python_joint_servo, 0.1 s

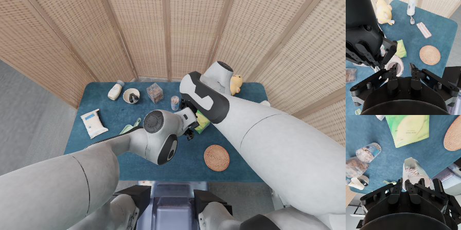R joints 15 9 -3 -122 31 118 9, 488 -44 212, -24 40 -88, -85 -52 0, 7. L joints 85 8 -122 -149 -20 170 -4, 421 -79 214, 24 -40 -88, -85 -52 1, 35. Camera 213 -18 869, 39 4 -92, 7 -100 -1
right.servo_j([0.268, 0.162, -0.046, -2.122, 0.537, 2.053, 0.150])
right.gripper.move(0.007)
left.servo_j([1.476, 0.146, -2.130, -2.600, -0.351, 2.963, -0.066])
left.gripper.move(0.035)

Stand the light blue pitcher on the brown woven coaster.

right.servo_j([0.268, 0.160, -0.047, -2.123, 0.534, 2.048, 0.152])
right.gripper.move(0.000)
left.servo_j([1.477, 0.147, -2.130, -2.604, -0.352, 2.973, -0.062])
